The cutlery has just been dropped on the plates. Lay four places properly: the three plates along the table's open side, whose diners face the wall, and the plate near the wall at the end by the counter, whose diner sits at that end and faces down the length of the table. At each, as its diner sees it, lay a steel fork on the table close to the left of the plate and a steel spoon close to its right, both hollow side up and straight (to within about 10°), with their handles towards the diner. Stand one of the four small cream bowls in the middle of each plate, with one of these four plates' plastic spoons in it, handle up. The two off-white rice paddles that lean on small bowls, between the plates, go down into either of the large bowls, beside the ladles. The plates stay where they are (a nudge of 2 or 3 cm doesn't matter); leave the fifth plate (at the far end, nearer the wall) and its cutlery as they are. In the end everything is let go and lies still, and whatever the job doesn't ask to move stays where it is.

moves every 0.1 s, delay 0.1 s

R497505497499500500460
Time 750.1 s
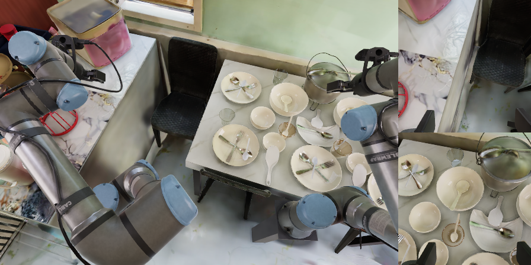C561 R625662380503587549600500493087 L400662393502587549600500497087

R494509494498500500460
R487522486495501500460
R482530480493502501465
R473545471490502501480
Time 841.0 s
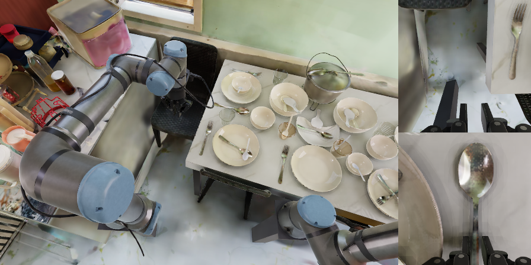C561 R752763296500600500595500469016 L475709387496599486595500469019

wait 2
R500495500
R500490500
R500473500500499501512
R500460500500498501513
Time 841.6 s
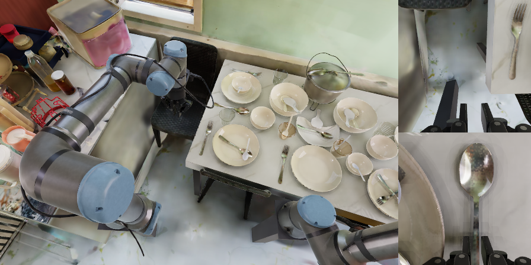C561 R752760296499600499595501469016 L475709387496599486595500469019

R495446506501495503512
R489443512501493504500
R476452528501491506500
R465464539501490506500
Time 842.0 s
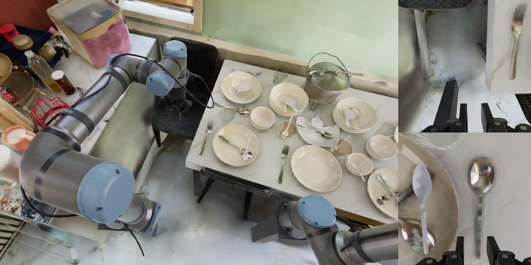C561 R748741300494600500597505476028 L475709387496599486595500469019

R452480552501490506500
R446486556501490506500
R443491560501491506500
R443491560501491507500
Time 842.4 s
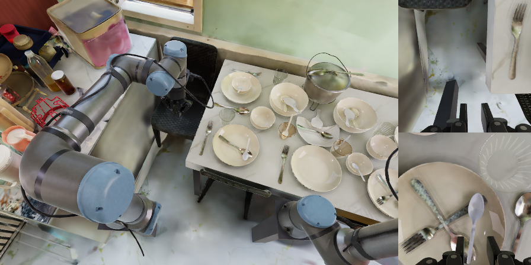C561 R731735320487599500598513488028 L475709387496599486595500469019

R444492559501491506500
R446492557501491506500
R455493547501492505500
R463494539501494505500
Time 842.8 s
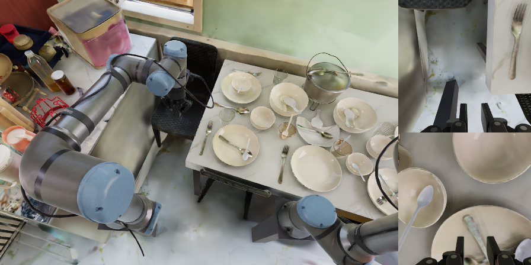C561 R712732341479598499598521499028 L475709387496599486595500469019

R475496525500496503500
R483497517
R493499507
R497499503
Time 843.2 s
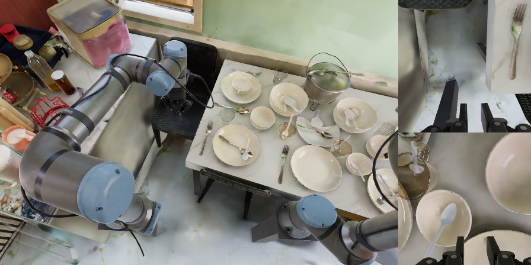C561 R706731348477597499597523503028 L475709387496599486595500469019

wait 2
R498504500
R497508500
R494521501
R492530501
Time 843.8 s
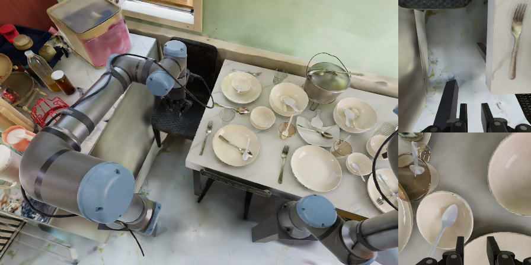C561 R705734348477597499597523503028 L475709387496599486595500469019

R489542500
R489545500
R490539500
R492531500
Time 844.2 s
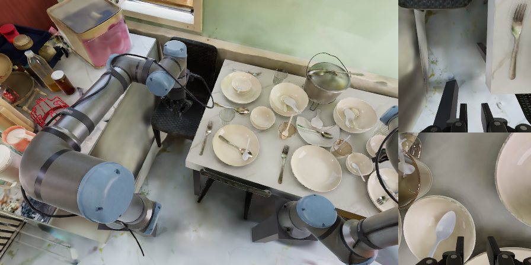C561 R701749348477597499597523503028 L475709387496599486595500469019

R495519500
R496514500
R498506500500499500472
R498503500500499501472
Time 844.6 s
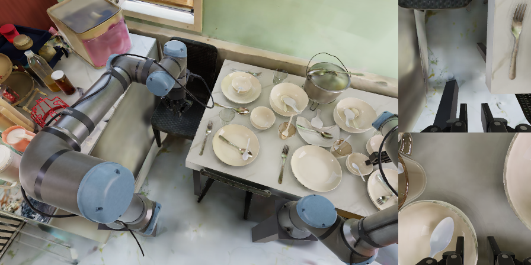C561 R700754348477597499597523503028 L475709387496599486595500469019

R499501500500500500473
R500501500500500500488
R500501500500500500495
R500500500500500500495
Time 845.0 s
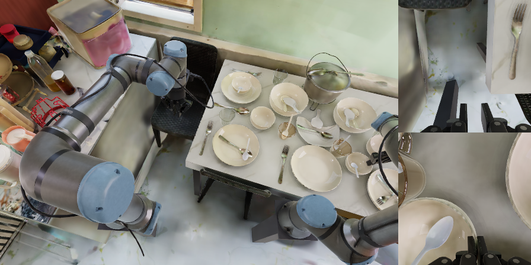C561 R700754348477597499597523503005 L475709387496599486595500469019

R500500500500500500495
hold
R500496500
R500491500
